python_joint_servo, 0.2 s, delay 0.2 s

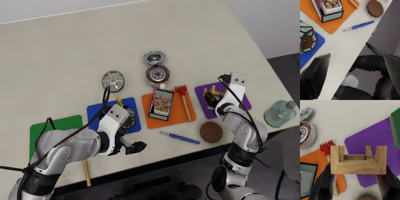R joints -36 -4 -35 -18 23 86 -17, 374 -223 90, 79 -9 -61, -32 -91 -27, 54. L joints -52 61 -23 -13 -95 78 -7, 265 64 149, 19 -67 -72, -76 -56 32, 75. Camera 68 60 712, 47 -10 -88, -20 -98 0
right.servo_j([-0.620, -0.071, -0.609, -0.318, 0.394, 1.507, -0.291])
right.gripper.move(0.054)
left.servo_j([-0.914, 1.066, -0.394, -0.235, -1.655, 1.369, -0.118])
left.gripper.move(0.075)

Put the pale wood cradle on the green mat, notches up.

right.servo_j([-0.416, -0.183, -0.522, -0.432, 0.545, 1.420, -0.085])
right.gripper.move(0.012)
left.servo_j([-1.223, 0.855, -0.680, 0.060, -1.488, 1.361, -0.425])
